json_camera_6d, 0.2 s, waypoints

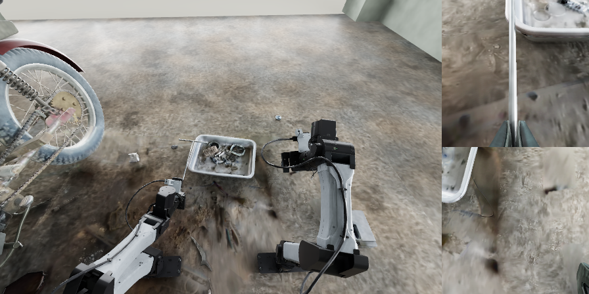R 279 61 695, -1 19 98, 100 -6 2, 98. L -191 202 862, 10 -26 96, 99 12 -8, 7. Camera 892, -1 -62 -78
{"right": {"position": [0.279, 0.061, 0.695], "rotation": [-0.062, -0.979, 0.193, 0.998, -0.059, 0.022], "gripper": 0.098}, "left": {"position": [-0.191, 0.202, 0.862], "rotation": [0.095, -0.957, -0.272, 0.990, 0.120, -0.075], "gripper": 0.007}}

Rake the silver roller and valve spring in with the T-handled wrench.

{"right": {"position": [0.279, 0.060, 0.695], "rotation": [-0.062, -0.979, 0.192, 0.998, -0.059, 0.022], "gripper": 0.098}, "left": {"position": [-0.126, 0.192, 0.843], "rotation": [0.101, -0.946, -0.308, 0.983, 0.143, -0.117], "gripper": 0.000}}
